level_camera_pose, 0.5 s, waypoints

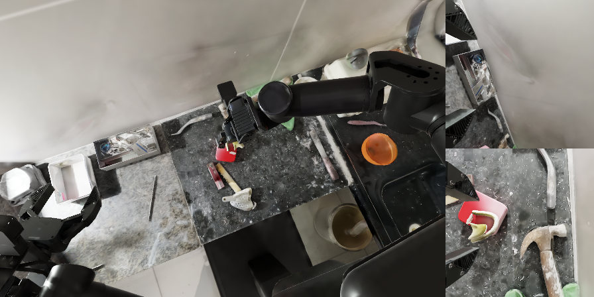R 58 818 214, -1 100 0, 94 1 33, 75. L -342 611 52, 5 57 82, 100 0 -6, 103. Camera 894, 2 97 22, 100 -2 0
R514704304499600500594501533075 L414653263505557582600500494103

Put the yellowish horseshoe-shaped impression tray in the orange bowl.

R515714305500600500594500534075
